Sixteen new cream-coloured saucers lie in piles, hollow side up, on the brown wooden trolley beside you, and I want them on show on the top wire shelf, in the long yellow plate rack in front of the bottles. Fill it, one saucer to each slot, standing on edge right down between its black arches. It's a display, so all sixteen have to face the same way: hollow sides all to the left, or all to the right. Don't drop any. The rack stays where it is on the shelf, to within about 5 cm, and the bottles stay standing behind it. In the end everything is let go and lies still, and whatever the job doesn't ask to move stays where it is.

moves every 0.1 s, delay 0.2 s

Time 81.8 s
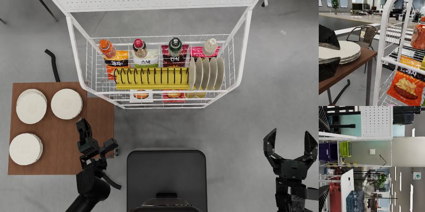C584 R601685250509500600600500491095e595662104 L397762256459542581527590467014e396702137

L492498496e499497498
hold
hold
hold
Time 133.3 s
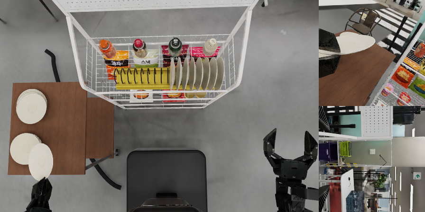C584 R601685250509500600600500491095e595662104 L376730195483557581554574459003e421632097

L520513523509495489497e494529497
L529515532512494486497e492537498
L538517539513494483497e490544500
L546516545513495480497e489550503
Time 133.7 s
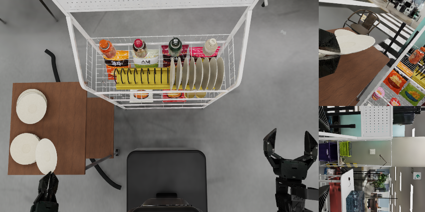C584 R601685250509500600600500491095e595662104 L382734202485550585564570470003e419640096

L554514550513496478497e489554507
L562511554513497477497e488558512
L570506556512499476497e488559518
L577501555511501475497e488558524
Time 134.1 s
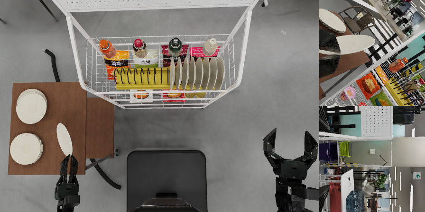C584 R601685250509500600600500491095e595662104 L400741220490538592584553487003e415660098

L583495552509504476497e488556529
L587491546507506478497e488552534
L588485540506508480497e488547537
L588483531504511482497e489542540
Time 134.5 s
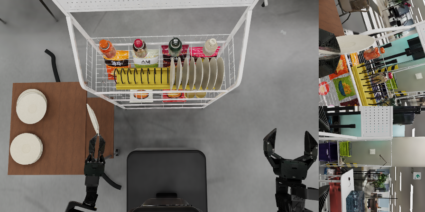C584 R601685250509500600600500491095e595662104 L430742242502527596597524491003e409682108

L585481522502513485497e489536541
L580482513501513488497e489530541
L572483506501513491497e490525540
L564486500501513493497e491519537
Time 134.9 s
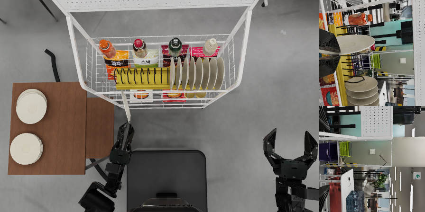C584 R601685250509500600600500491095e595662104 L464737253521521595598501478003e404698123

L554489495500512495497e492515534
L543493493499510498497e493510529
L533494493500508499497e494507524
L524494494501506499497e496505518
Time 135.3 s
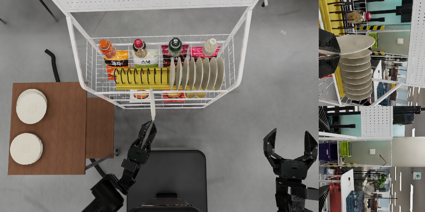C584 R601685250509500600600500491095e595662104 L488734253539519590592492462003e400705137

L514497496500504500497e498503510
L506499499e499501504
L502496501
L501497501
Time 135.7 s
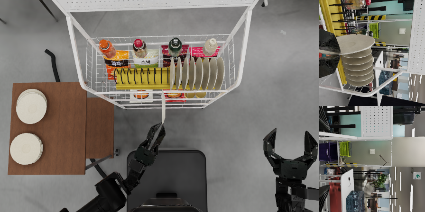C584 R601685250509500600600500491095e595662104 L496733250545520587589491456003e399707143

L501497501
L501498501
L501498501
L500498501
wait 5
L501500510
L502501520501500500497
L500504531
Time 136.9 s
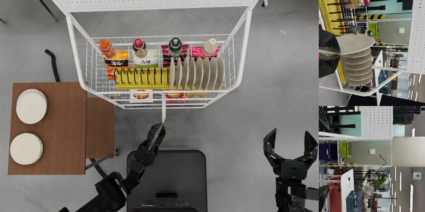C584 R601685250509500600600500491095e595662104 L497732251546520587589491455003e399707144

L500507535
L499505528
L500506528
L501510532
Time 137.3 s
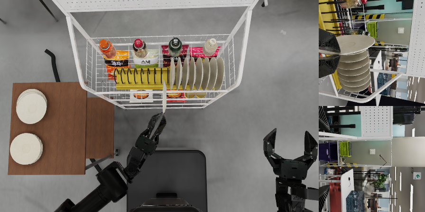C584 R601685250509500600600500491095e595662104 L497733262546519587589492455003e403712150

L499508528
L499511526
L501515529
L499513526
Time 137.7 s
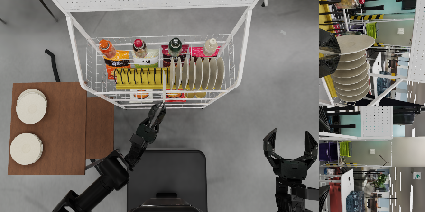C584 R601685250509500600600500491095e595662104 L497736274546518587589492455003e407716156

L499516525
L500521526
L500519522
L500517514
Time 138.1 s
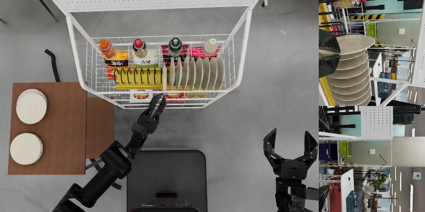C584 R601685250509500600600500491095e595662104 L498742284546518587589492455003e411719163

L500517511
L501515507
L501510504
L501505501500500500514
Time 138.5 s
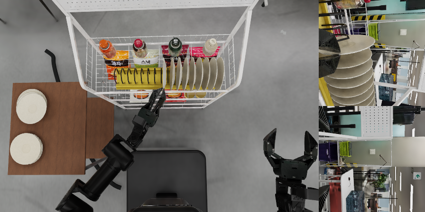C584 R601685250509500600600500491095e595662104 L497748290545519587589492455003e415720167

L501503499500500500512
L501503498500500500510
L500504497
L495499487
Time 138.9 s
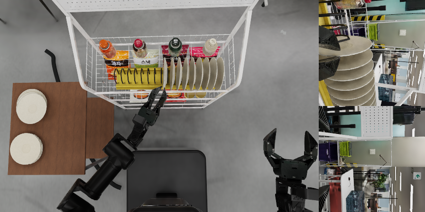C584 R601685250509500600600500491095e595662104 L497749291545517587589492455012e415721167

L491494478
L486483470
L484473465
L485466464
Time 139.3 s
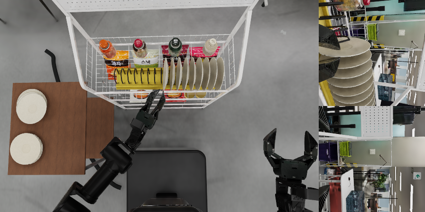C584 R601685250509500600600500491095e595662104 L495745286545517587589493455014e411719163

L486464464
L492479478
L499495492
L500505498
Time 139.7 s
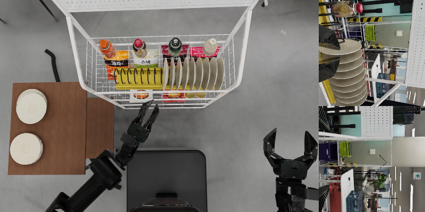C584 R601685250509500600600500491095e595662104 L489732273545517588589492455014e400712155

L500505498
L500504498
L500504498
L500504499
L500502499
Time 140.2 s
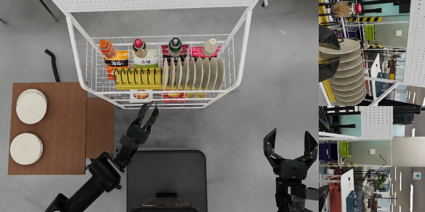C584 R601685250509500600600500491095e595662104 L489731272545517587589492455014e399711154

L500502499
hold
hold
hold
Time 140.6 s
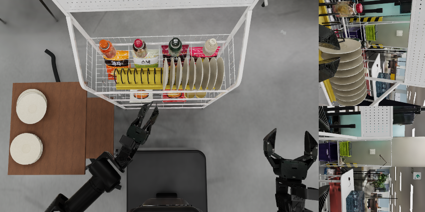C584 R601685250509500600600500491095e595662104 L489732272545518587589492455014e399711153

L494504502500499501500e499499498
L477512506501495504500e499497492
L451523510502490509500e498495483
L426536509502485514500e498491474
L404544503502483519500e498487467
L387549491501482524500e497482462
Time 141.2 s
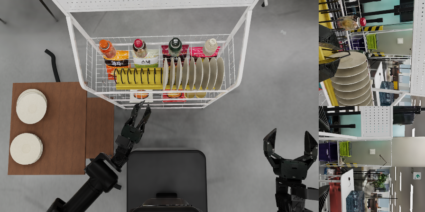C584 R601685250509500600600500491095e595662104 L475738274535520592593501464014e399709148

L373550476500482528500e497477459
L366547458498485532500e497471458
L363540441495488535500e496465458
L366529428493492537500e496460460
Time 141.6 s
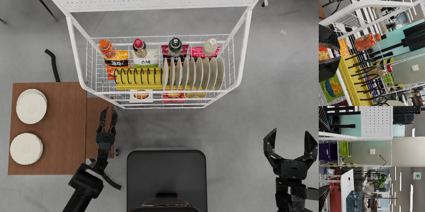C584 R601685250509500600600500491095e595662104 L429756268504525597593536487014e398701134

L374518418491496537500e496457464
L384508413488499536500e496455468
L397498413486501533500e497454473
L410489418485503530500e497455479
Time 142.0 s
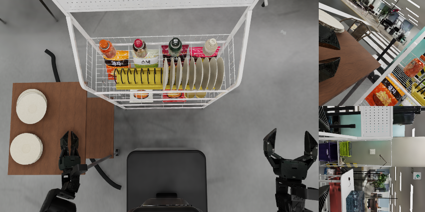C584 R601685250509500600600500491095e595662104 L378766237481531593564576488014e397685118

L425484426485505525500e498459484
L441482439486505520500e499465489
L457484454489503514500e499473493
L475488474494502508500e499484496
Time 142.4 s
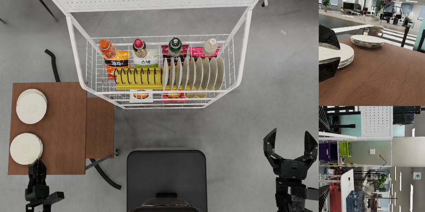C584 R601685250509500600600500491095e595662104 L345762205472541587529590467014e396669110

L490495490498501504500e500494499
L498498498
hold
hold
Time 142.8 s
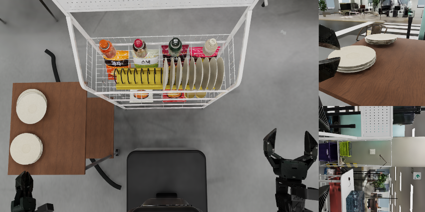C584 R601685250509500600600500491095e595662104 L336759195470544584519590460014e396663109

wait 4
L498510503496500499500
L497521506492500498500
L495526513490501497500
L494527516489501497500
